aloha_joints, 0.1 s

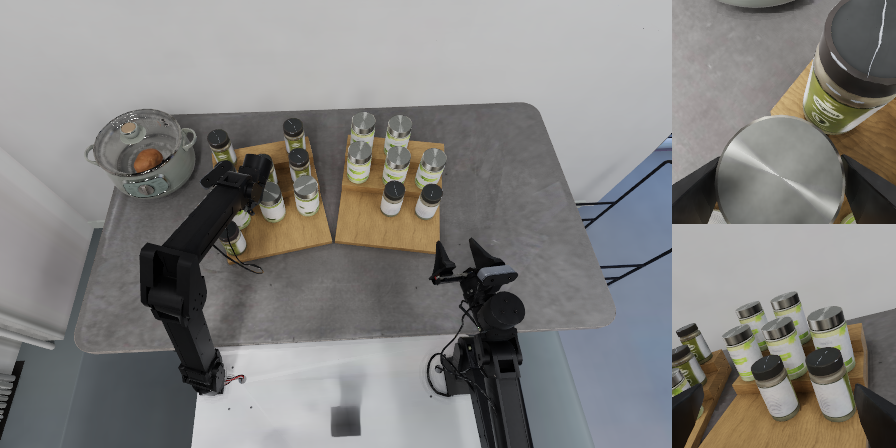R joints -1 1 10 -7 -12 19, 232 -270 211, 98 19 -2, 17 -93 -34, 88. L joints -18 107 86 -48 -35 -60, 428 261 122, 42 45 -79, 74 -68 0, 68. Camera -97 15 976, 46 -3 -89, -6 -100 0
[-0.314, 1.860, 1.492, -0.840, -0.610, -1.041, 0.77, -0.010, 0.019, 0.172, -0.123, -0.209, 0.337, 1.00]

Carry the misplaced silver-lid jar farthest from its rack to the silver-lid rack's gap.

[-0.314, 1.860, 1.493, -0.841, -0.609, -1.041, 0.30, -0.010, 0.019, 0.172, -0.123, -0.209, 0.337, 1.00]
